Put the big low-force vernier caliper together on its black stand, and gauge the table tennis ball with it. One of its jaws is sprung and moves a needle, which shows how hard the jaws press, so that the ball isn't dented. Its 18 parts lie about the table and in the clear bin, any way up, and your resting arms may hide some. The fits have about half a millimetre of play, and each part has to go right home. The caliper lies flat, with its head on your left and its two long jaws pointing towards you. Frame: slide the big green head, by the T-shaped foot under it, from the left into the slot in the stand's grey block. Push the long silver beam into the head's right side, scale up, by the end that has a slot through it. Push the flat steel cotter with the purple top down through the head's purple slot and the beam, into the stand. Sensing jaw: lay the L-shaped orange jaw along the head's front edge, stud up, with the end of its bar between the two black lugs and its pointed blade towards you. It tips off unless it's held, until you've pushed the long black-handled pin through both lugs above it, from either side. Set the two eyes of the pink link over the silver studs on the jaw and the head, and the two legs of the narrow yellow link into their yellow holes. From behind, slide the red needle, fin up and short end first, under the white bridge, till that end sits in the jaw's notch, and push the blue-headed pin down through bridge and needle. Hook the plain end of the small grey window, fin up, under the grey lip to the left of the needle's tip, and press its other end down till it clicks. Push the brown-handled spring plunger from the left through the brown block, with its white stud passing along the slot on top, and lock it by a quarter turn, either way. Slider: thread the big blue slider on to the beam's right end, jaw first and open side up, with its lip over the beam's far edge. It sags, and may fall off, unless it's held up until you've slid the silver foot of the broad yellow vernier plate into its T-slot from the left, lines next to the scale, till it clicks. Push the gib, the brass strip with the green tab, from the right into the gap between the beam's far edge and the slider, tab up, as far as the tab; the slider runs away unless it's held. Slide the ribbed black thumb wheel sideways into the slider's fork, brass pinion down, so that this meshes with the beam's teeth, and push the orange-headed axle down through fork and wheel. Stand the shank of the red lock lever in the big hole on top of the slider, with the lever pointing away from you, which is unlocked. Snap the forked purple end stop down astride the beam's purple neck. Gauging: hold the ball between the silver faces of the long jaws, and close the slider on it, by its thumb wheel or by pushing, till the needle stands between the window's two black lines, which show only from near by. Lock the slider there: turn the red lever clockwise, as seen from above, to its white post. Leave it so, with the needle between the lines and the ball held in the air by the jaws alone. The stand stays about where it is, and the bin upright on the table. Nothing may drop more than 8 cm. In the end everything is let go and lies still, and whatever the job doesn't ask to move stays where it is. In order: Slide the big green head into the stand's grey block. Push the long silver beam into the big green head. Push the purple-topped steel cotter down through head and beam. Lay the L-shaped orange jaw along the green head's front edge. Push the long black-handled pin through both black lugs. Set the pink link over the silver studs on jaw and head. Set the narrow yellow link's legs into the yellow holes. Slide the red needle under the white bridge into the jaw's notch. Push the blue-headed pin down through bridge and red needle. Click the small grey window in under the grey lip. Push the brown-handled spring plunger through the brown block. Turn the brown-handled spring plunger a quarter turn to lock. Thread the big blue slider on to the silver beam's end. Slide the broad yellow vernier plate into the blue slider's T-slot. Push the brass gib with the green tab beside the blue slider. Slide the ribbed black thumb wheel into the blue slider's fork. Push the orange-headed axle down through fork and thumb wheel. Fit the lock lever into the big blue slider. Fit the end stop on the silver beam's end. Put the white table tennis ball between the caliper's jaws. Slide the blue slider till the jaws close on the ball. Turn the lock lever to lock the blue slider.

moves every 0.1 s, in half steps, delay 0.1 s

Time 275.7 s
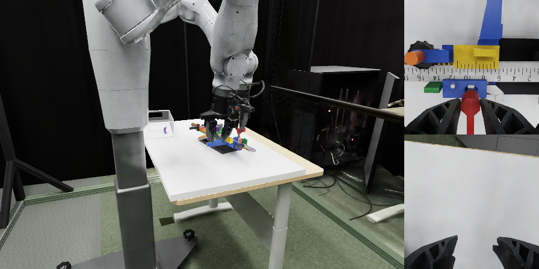C519 R512572456490599512412497453040e520444399 L537577501500600504447497585017e488456529

L501508503
L501508503
L499508502
L500508500
